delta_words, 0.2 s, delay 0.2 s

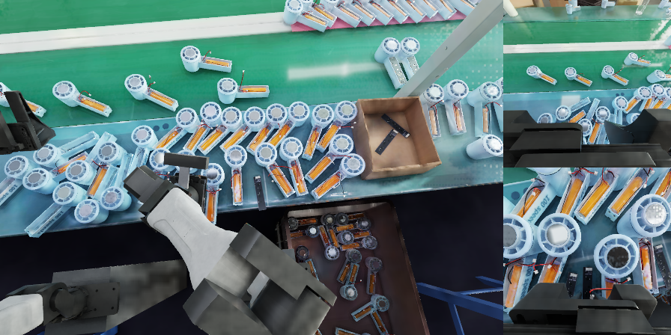R -146 657 113, 7 91 41, 99 -1 -13, 23. L -442 457 221, -5 71 70, 100 1 7, 74. Camera 671, 0 95 32, 100 0 0

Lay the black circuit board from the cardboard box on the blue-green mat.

R left 2 up 46 away 1 cw 1 close 1 L right 0 tipaway 0
